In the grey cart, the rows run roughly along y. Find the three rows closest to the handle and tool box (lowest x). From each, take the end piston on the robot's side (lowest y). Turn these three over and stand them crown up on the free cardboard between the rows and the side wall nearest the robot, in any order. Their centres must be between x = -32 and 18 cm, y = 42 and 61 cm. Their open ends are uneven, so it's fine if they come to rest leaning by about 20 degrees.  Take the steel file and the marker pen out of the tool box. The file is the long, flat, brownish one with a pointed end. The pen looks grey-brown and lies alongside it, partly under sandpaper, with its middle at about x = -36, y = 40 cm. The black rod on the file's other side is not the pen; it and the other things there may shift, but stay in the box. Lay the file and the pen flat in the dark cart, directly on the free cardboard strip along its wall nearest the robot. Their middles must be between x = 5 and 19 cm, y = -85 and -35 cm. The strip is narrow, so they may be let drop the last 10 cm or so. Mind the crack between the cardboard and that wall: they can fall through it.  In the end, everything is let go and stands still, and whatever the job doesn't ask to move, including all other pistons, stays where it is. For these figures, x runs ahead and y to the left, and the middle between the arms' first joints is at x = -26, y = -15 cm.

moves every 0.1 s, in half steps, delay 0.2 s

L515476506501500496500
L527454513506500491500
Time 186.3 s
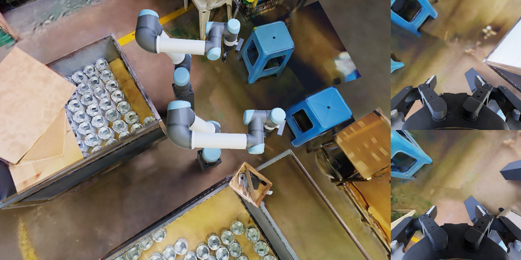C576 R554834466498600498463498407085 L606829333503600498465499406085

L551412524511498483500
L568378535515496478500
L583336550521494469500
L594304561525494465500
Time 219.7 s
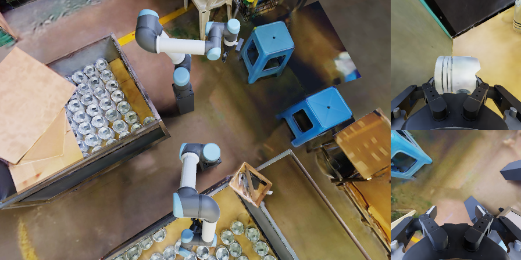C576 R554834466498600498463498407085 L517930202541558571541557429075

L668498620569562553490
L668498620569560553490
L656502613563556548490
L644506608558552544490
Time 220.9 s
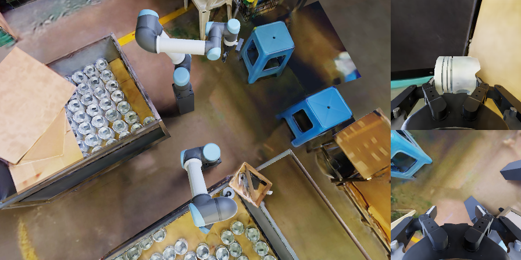C576 R554834466498600498463498407085 L560935232558538572477592470075

L499506508
L499504508
L498502506
hold
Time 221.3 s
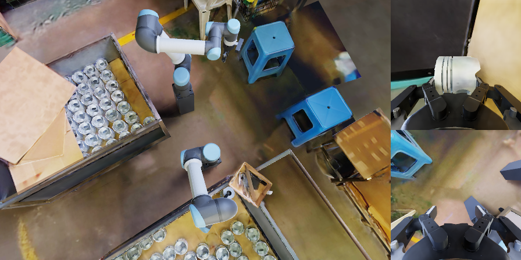C576 R554834466498600498463498407085 L561936233558538572476593471075

hold
hold
hold
hold
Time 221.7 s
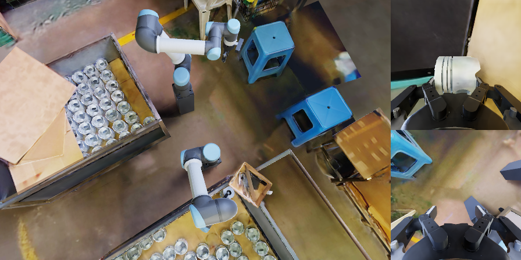C576 R554834466498600498463498407085 L560936233558537572476593472075

L501498498498498499514
L501500498498498499510
L501500498498500499510
L501500498497500501510
L501498498499500502507
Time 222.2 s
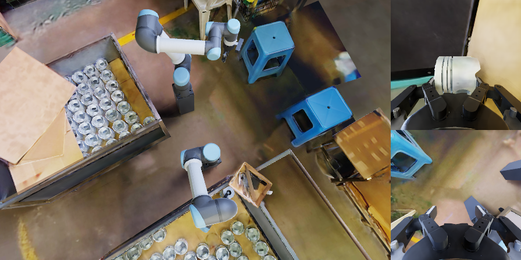C576 R554834466498600498463498407085 L560936234558537572476593471076

hold
hold
hold
hold
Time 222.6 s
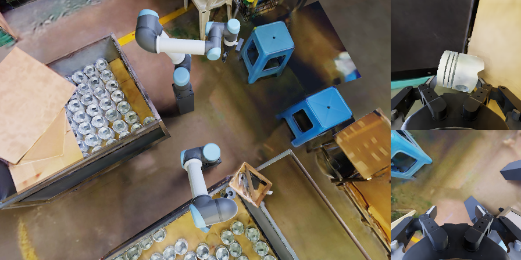C576 R554834466498600498463498407085 L560936233558538572476593471085

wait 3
L488500487
L477498472
L466496456
L457494446
L452486440
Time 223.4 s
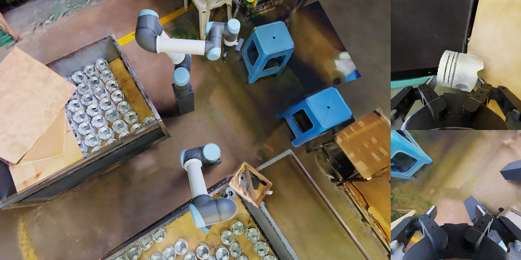C576 R554834466498600498463498407085 L559936232558538572476593471085

L451478440
L455444444499500497500
L462412449
L469402430484486485500
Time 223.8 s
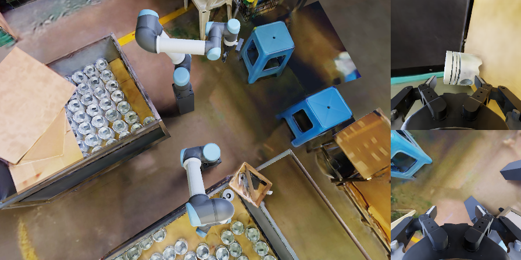C576 R554834466498600498463498407085 L554934226558538572476593471085

L476402409469472475500
L482428388454458463486
L486454372442448456486
L490476363436442449486
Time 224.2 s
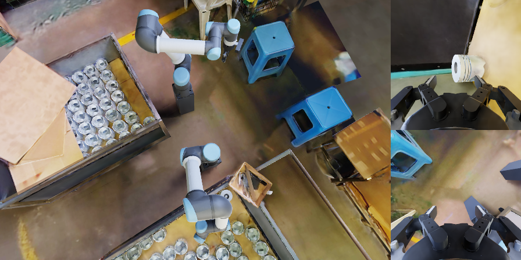C576 R554834466498600498463498407085 L550924218556539573482592465085

L492492357432438448490
L492500355431436445485
L495506354431436445486
L495508354431436445486
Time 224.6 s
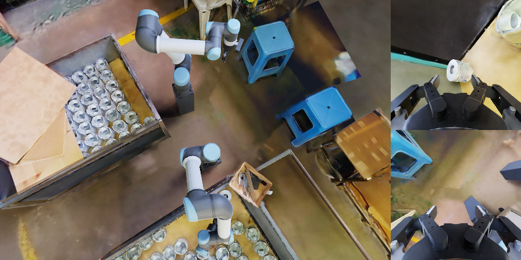C576 R554834466498600498463498407085 L549920202548548574510581442071

L495510354433436446490
L495510354433436446475
L495510354431436445476
L496510357432436448476
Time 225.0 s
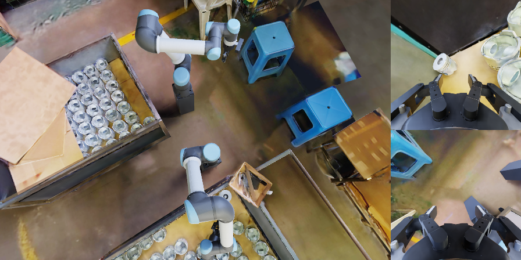C576 R554834466498600498463498407085 L548920184540558570544555429057

L497510359432438448490
L497510376442446456490
L496510395451454461500
L496508428467468474500
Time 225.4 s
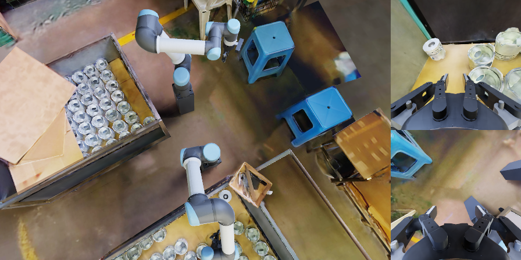C576 R554834466498600498463498407085 L548921167537569562571522433033

L497508454479480483500
L497506475488490491500
L497506486495494496500
L497506492
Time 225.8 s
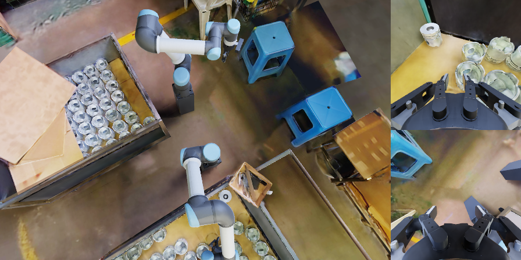C576 R554834466498600498463498407085 L548922158537574557582502443033

L498506495
L497504497
L498504499
hold
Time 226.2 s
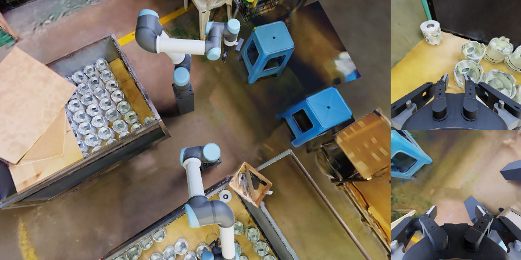C576 R554834466498600498463498407085 L548922156537574556584500445033

hold
hold
hold
hold
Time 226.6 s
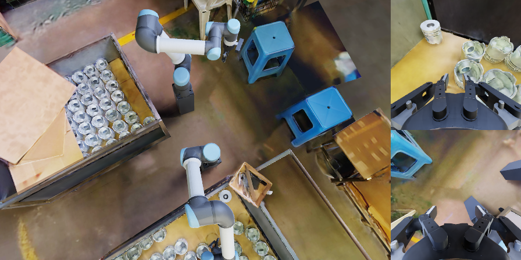C576 R554834466498600498463498407085 L548923156537574556583500445033

L505514509500502500500
L512530518
L516540524500504500500
L521548530
L522548530
L522546530
L521544530
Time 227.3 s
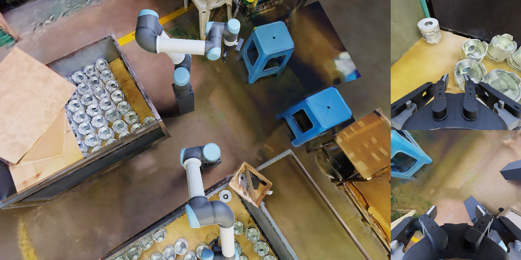C576 R554834466498600498463498407085 L549926158537574556583500444033

L521542530
L521540528
L521538528
L517528522
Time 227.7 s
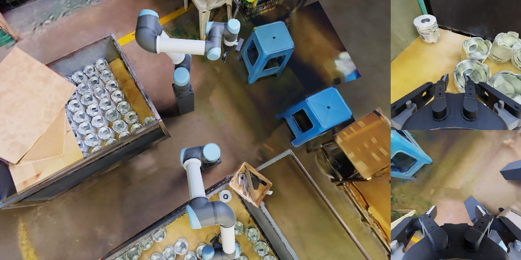C576 R554834466498600498463498407085 L551932162538574555582500443033

L511520515
L509512510
L506506507
L505504504
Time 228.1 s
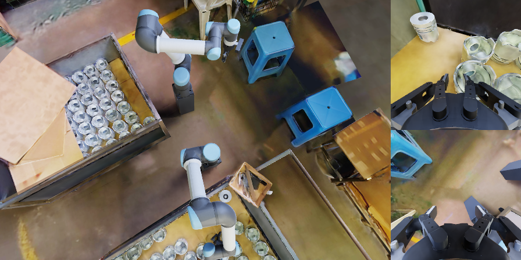C576 R554834466498600498463498407085 L553935164538574555582500443033

L503502503
L504502501
hold
hold
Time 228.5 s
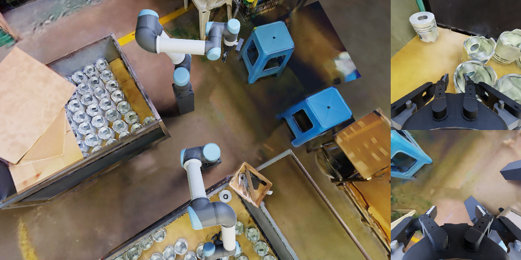C576 R554834466498600498463498407085 L553936165538574555582500443033

hold
hold
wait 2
L498500499500500500467
L498500499500500500467
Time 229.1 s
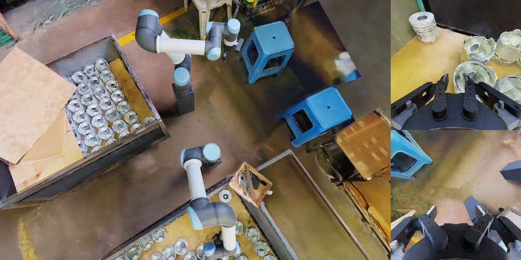C576 R554834466498600498463498407085 L553936165538574556583500444033

L498500499500500500467
hold
L498498499500500500481
L500498500500500500488
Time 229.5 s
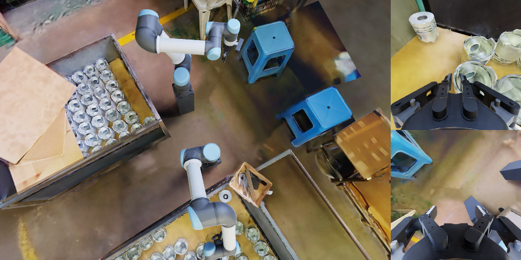C576 R554834466498600498463498407085 L553936165538574556583500444015

L500498500500500500488
L500498500500500500488
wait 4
L494476500
L488454502
L473436509503508520490
L457424515506516539490
L442428522511526560490
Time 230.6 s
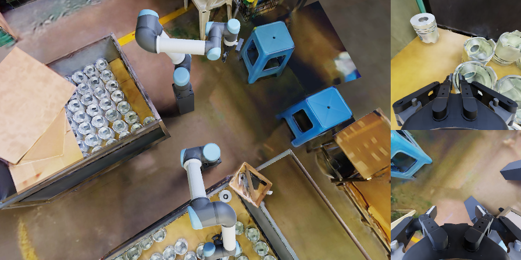C576 R554834466498600498463498407085 L553934165537574556582501443012

L433436528515532577490
L430446531516536586490
L427454532517538593490
L424462535514538596490
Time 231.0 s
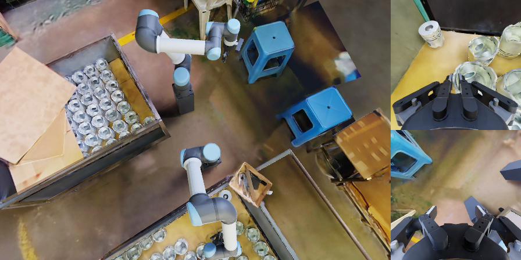C576 R554834466498600498463498407085 L546926167526578556575521437012

L423468538511540597490
L419476541507540597490
L415484546501540597490
L411494551494540597490
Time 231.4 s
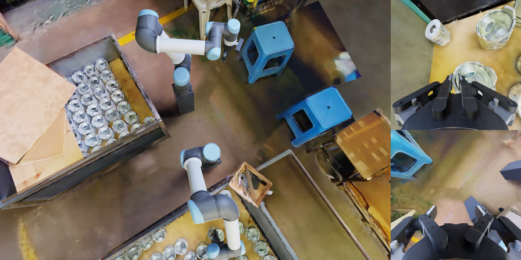C576 R554834466498600498463498407085 L537922172504580560549550429012

L410502555490540597490
L406514560482538596490
L404522563477538596490
L401528566473536597490
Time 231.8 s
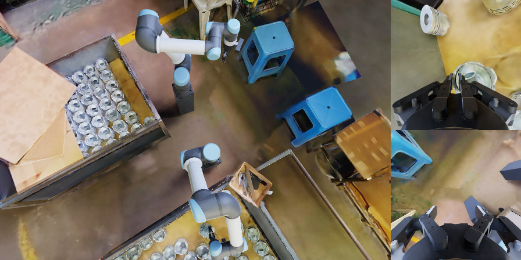C576 R554834466498600498463498407085 L525921178479577560508563423012

L400532568471536596490
L409544563472532588490
L417554558473528580490
L440566543479520558490
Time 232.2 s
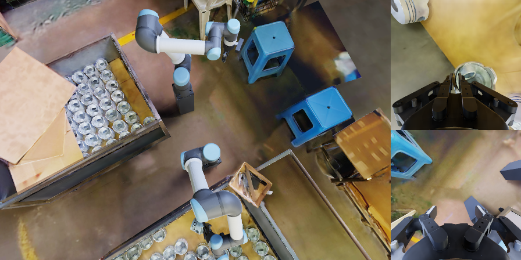C576 R554834466498600498463498407085 L515924186460571558477553419012

L461572528487512538490
L478566517493506523490
L490556509497502512490
L495540507
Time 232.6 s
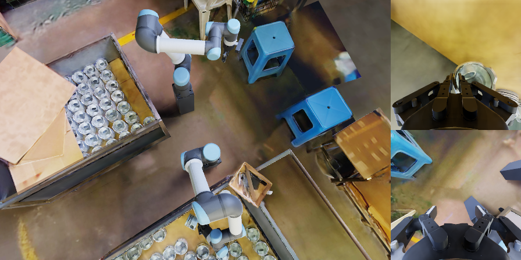C576 R554834466498600498463498407085 L507931191448564556457537418012

L497526503
L499514502
L500508500
L500504500
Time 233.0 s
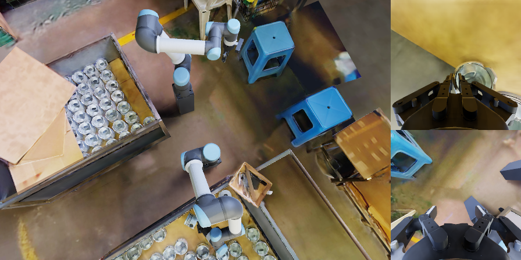C576 R554834466498600498463498407085 L506937192446563556455534418012

hold
hold
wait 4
L500500500500500500521
L500500500500500500521
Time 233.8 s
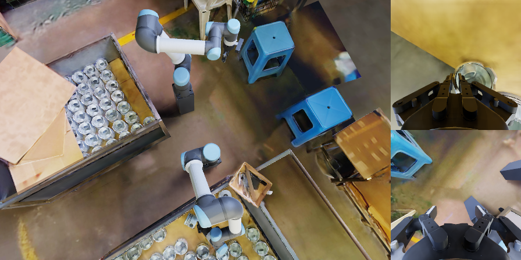C576 R554834466498600498463498407085 L506938192445563556455534418012

L500500500500500500521
L500500500500500500521
L500500500500500500511
hold
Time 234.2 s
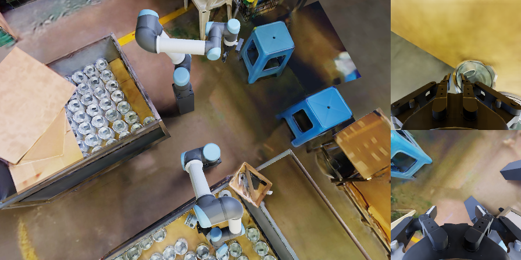C576 R554834466498600498463498407085 L506938192445562556455534418027

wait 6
L518490488
L534480475
L546470454504498491500
L554460440505494481500
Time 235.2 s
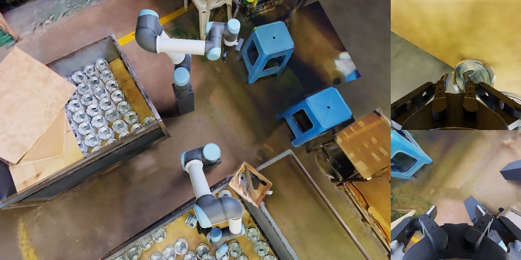C576 R554834466498600498463498407085 L506937191445562556455534418033

L536460430514486458500
L517460425522476440500
L498460422527470425500
L486460421531466416500
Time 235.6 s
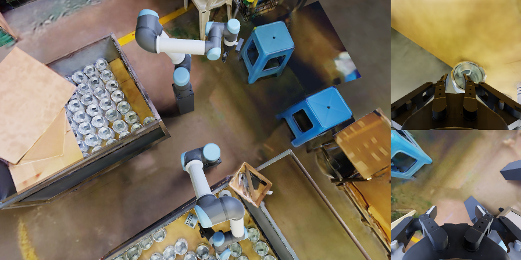C576 R554834466498600498463498407085 L512933184450566557462542418033

L476462424533464410517
L474462425532462407517
L468468434530462407517
L463472440527460405516
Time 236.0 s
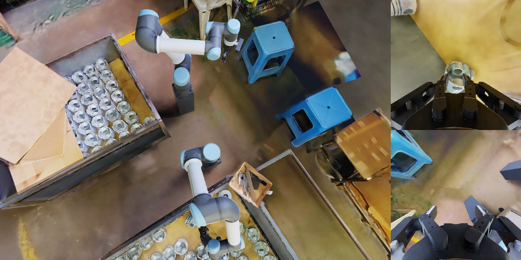C576 R554834466498600498463498407085 L511929176464572559488560421033

L457480455523460404500
L455484467517458403500
L448494484510458403519
L444500500504458403519
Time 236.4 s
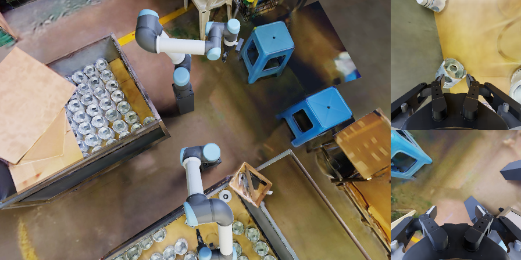C576 R554834466498600498463498407085 L507926169483575564526566430049

L438510521494460401519
L434518536487460402518
L431524550482464405521
L430526558476466407516
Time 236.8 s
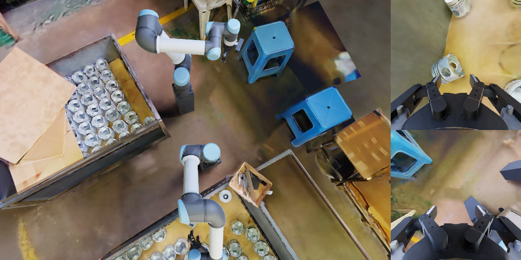C576 R554834466498600498463498407085 L500926168503576565562550439066

L438522553478470418516
L447518548480476432516
L463512533486484454500
L476508523490490470500
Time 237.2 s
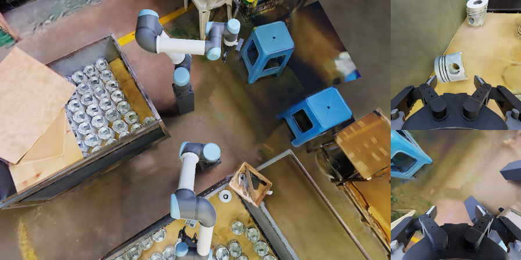C576 R554834466498600498463498407085 L492929175525576561585513448084

L486504514496494483500
L493504508497498490500
L495502507
L498502506
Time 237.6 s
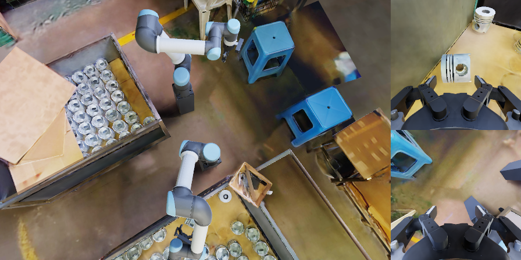C576 R554834466498600498463498407085 L489930177531575559588501452084

L499502504
hold
hold
hold
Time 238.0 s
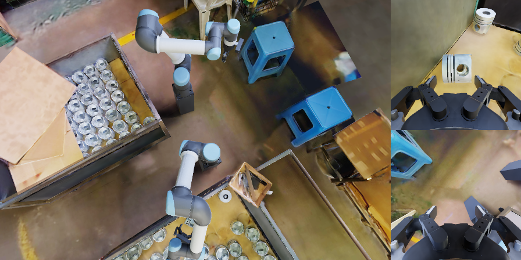C576 R554834466498600498463498407085 L489930177533574558588499452084

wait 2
L510510508501498503500
L518520515501494503500
L521528523501494503500
L524534527501494503500
L521536528
L521536530
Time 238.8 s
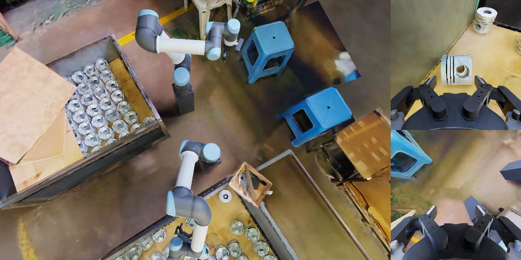C576 R554834466498600498463498407085 L490932179532574559588500453084

L519536529
L517536528
L513526522
L509518514
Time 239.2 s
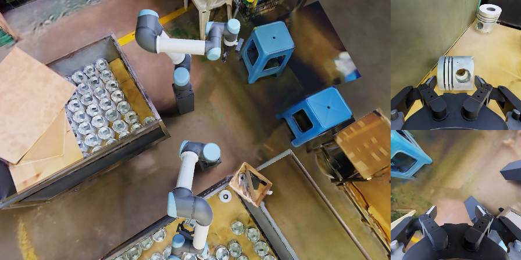C576 R554834466498600498463498407085 L493937183530574560589501454084

L506508507500500500475
L504502501500500500475
L501500498500500500460
L501498496500500500460
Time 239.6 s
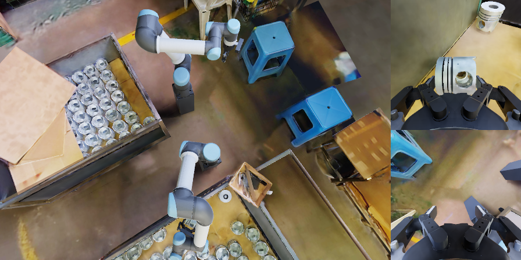C576 R554834466498600498463498407085 L494939185530574560589501454084

L499498497500498500460
L499498497498498499460
L499498497498498499460
L500498496
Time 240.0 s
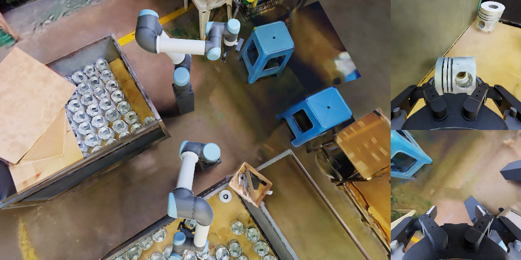C576 R554834466498600498463498407085 L494939185530574560589501454075

L500498496
L501498496
L501498496
L500498496
L500498496
L500498496
L500498496
L501498496
L501498496
L500498496
L500498496
L500498496
L500498496
L501498496
L501498496
L500498496
L500498496
L500498496
L502472501502502501490
L505446504505506504490
L523442518521522519490
L540446531535538531490
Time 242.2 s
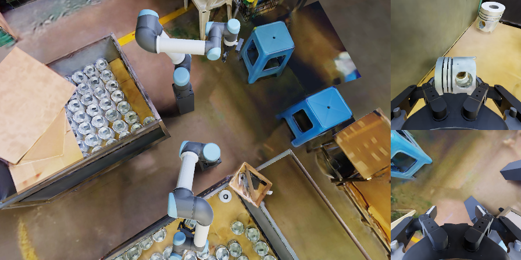C576 R554834466498600498463498407085 L494938185530574560589501454075

L557460542547552544490
L566472550557562552490
L571480554562566556490
L573484555565568558490
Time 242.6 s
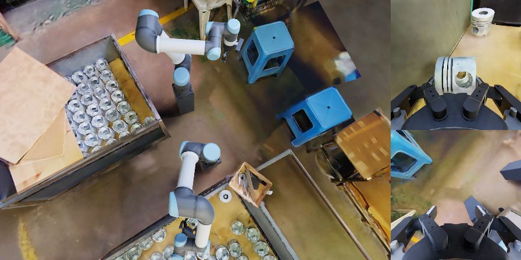C576 R554834466498600498463498407085 L497933188531570565581517444075

L574488557567570559490
L576490558567570559490
L576492558567570559490
L576492558567570559490
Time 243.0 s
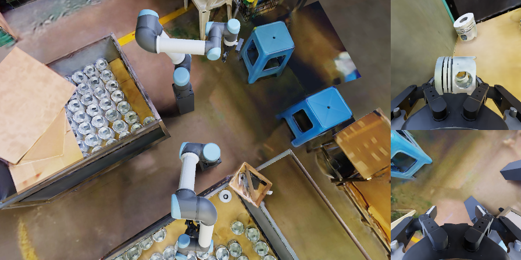C576 R554834466498600498463498407085 L507931196536558573551554433075

L576494558567570559490
L578494559569570559490
L577496560567568559490
L577498560567568559490
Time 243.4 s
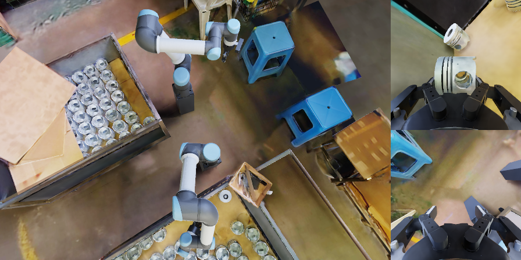C576 R554834466498600498463498407085 L515931202544548576520577440075

L570516558553554546490
L562534555540540535490
L544542541524526520490
L530544529515514512490
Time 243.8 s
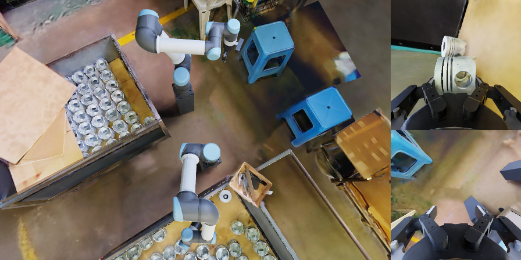C576 R554834466498600498463498407085 L524931209554540574486591461075

L518534515509508506490
L510522508
L505512504
L504504501
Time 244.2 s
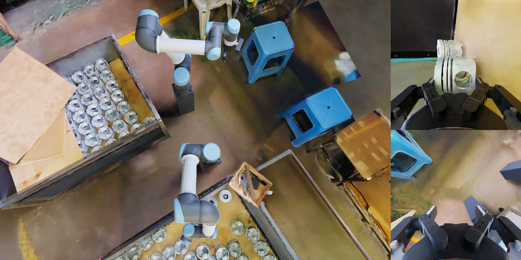C576 R554834466498600498463498407085 L528936213558538572477593470075

hold
hold
hold
hold
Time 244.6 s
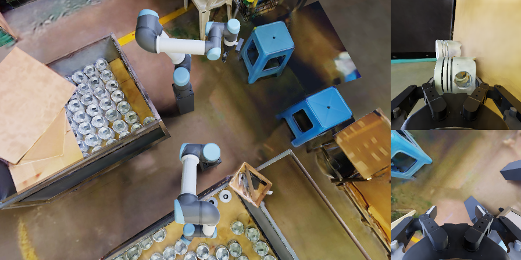C576 R554834466498600498463498407085 L529938214558537572476593471075

L500498500500500500514
L500498500500500500510
L500498500500500500510
L500498500500500500510
L498498499498500499507
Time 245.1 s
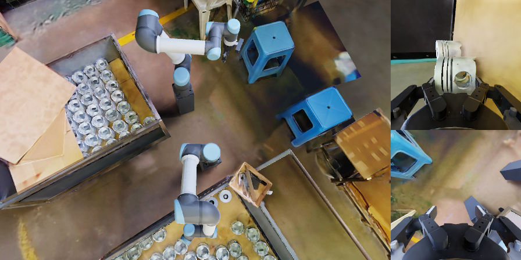C576 R554834466498600498463498407085 L529937214558537572476593471076

L498500499
hold
hold
hold
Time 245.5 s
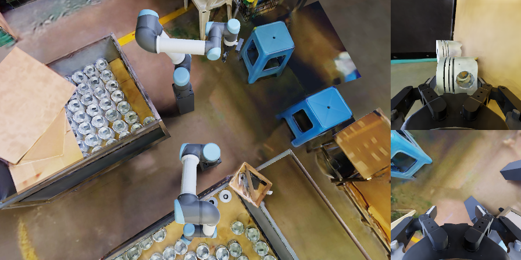C576 R554834466498600498463498407085 L529937214558537572476593471085

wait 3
L489498485
L477496472
L466494456
L458494447
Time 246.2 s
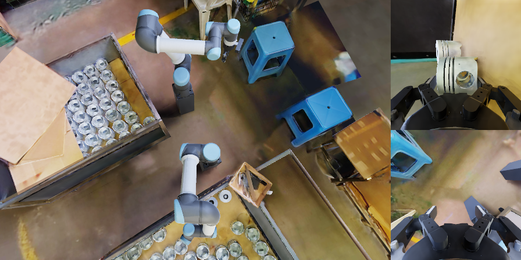C576 R554834466498600498463498407085 L528937213558538572477593471085

L454488443
L452480440
L460446448
L466416455500498500500
